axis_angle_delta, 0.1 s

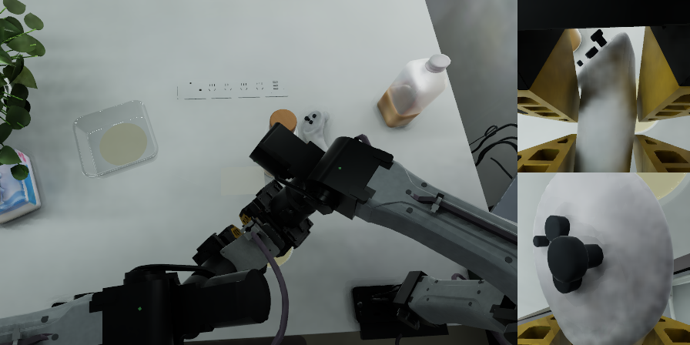R 133 -16 163, -25 46 -85, -76 -64 -11, 41. L 113 8 169, 51 -42 -75, -76 -64 -16, 34. Camera 47 5 719, 34 -4 -94, -5 -100 3

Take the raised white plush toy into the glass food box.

right gripper: 0.3
left gripper: 0.0
